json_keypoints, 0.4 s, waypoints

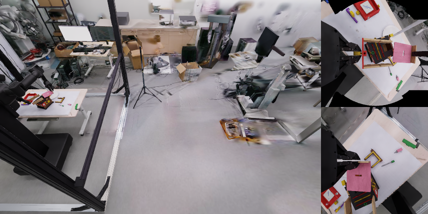R 479 -142 186, 0 -1 -100, -70 71 0, 6. L 242 57 179, 30 -25 -92, -63 -78 0, 16. Camera -1253 -1711 1713, 67 -1 -74, -2 -100 0
{"right": {"points": [479.8, -141.1, 306.3, 488.5, -151.3, 186.3, 470.2, -132.7, 186.3]}, "left": {"points": [206.0, 86.8, 289.1, 230.9, 43.2, 178.7, 253.6, 71.3, 178.6]}}

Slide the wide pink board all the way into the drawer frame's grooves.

{"right": {"points": [476.2, -134.9, 303.7, 483.4, -141.9, 183.7, 467.9, -129.2, 183.7]}, "left": {"points": [206.2, 86.7, 289.3, 236.2, 49.3, 178.9, 248.8, 64.8, 178.8]}}
